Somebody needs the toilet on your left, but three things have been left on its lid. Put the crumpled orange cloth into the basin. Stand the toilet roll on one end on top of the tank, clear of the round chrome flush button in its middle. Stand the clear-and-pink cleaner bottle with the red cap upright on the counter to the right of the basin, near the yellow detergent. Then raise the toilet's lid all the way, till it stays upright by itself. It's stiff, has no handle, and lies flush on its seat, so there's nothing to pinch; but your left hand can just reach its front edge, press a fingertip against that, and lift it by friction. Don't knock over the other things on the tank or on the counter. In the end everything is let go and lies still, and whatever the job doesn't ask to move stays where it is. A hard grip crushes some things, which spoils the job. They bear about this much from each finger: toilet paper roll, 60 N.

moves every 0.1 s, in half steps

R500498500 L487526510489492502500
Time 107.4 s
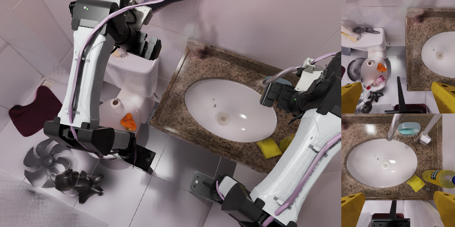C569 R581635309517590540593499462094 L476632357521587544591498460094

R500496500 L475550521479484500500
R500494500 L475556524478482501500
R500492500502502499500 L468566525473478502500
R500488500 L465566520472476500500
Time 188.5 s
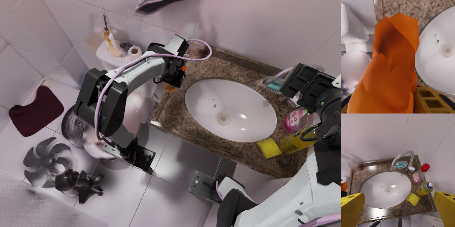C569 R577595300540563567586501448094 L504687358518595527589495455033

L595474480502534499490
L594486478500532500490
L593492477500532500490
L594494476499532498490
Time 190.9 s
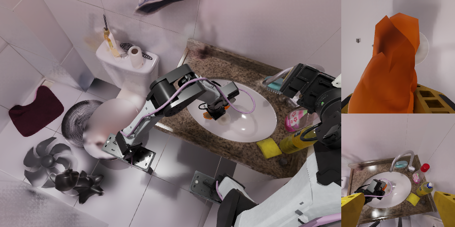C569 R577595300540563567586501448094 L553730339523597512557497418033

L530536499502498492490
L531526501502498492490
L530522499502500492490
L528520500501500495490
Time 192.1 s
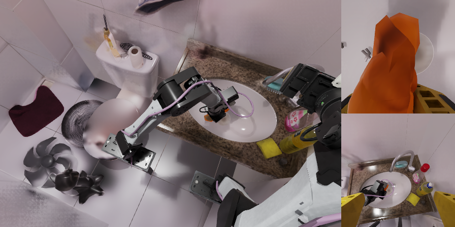C569 R577595300540563567586501448094 L555737339524596512557496418032

L518504499
L516504500
L512502500
L507500500
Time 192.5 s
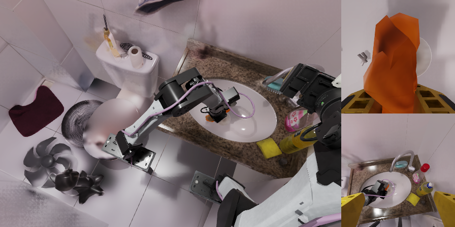C569 R577595300540563567586501448094 L557737339526596513557496418032

L504500500
hold
hold
hold
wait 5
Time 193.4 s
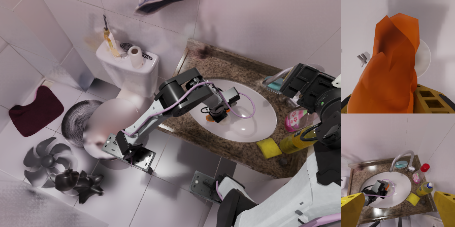C569 R577595300540563567586501448094 L557737339526596513557496418032

L498500501500500500538
L498500501500500500538
L500500500500500500532
hold
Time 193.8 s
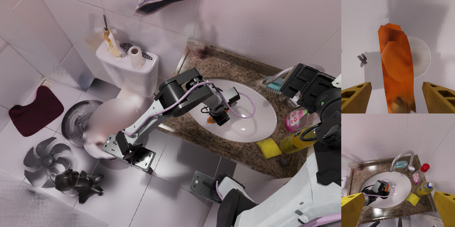C569 R577595300540563567586501448094 L557737339526596513557495418069

hold
hold
hold
L490482503
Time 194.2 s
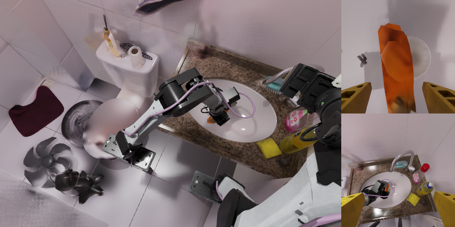C569 R577595300540563567586501448094 L557737339526596513557495418069

L483462503
L466424508
L452386509
L436354521502498499500
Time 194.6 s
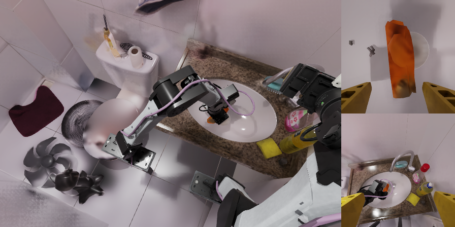C569 R577595300540563567586501448094 L554729339525596513557496418069

L426346529502496499500
L408366528498492504500
L392390525493490511500
L388424518490488515500
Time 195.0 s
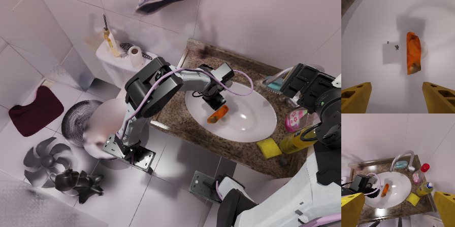C569 R577595300540563567586501448094 L546708347528595517562496422069

L391442515488486516500
L397456513489484513500
L400462514488482511500
L402464518489480509500
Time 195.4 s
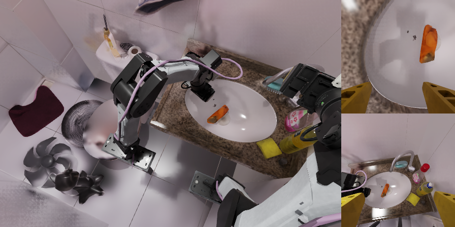C569 R577595300540563567586501448094 L530700353520597515572496430069

L401474516489478509500
L399480512489476509500
L399486510489476509500
L398492508489474509500
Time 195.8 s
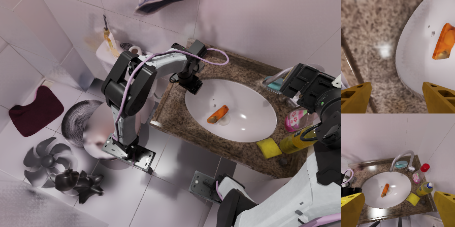C569 R577595300540563567586501448094 L516699359514598514581497442069

L401494509490472506500
L401494509490470506500
L403496508490468506500
L403498508490468506500
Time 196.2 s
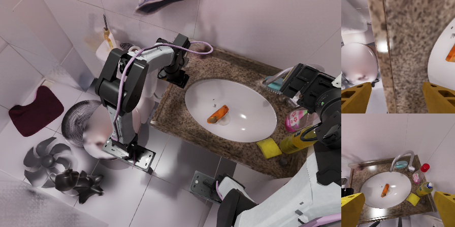C569 R577595300540563567586501448094 L502699364509599511590497456069

L404502505489468504500
L403506503489466504500
L403512500489466504500
L409516499488466503500
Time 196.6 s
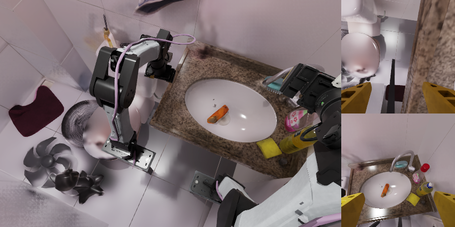C569 R577595300540563567586501448094 L487700368506599510596497474069

L410524496488466503500
L410530496485466502500
L412536495485466502500
L415540496486468499500
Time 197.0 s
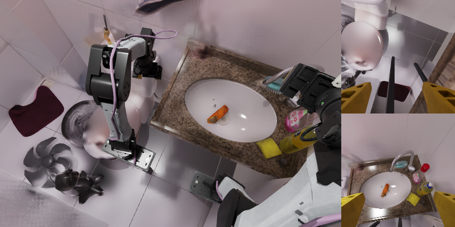C569 R577595300540563567586501448094 L473704371503600507600497492069

L418538499489468497500
L419538500491468496500
L421540499491468496500
L424542500493470495500
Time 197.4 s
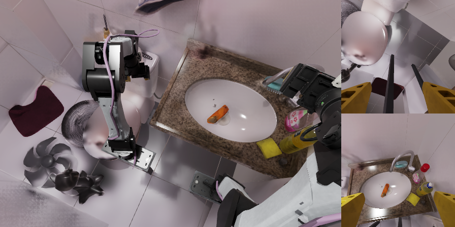C569 R577595300540563567586501448094 L461709373503600504600496508069

L425542502494470497500
L426542504497472495506
L427542505497472495506
L428540507499472494500
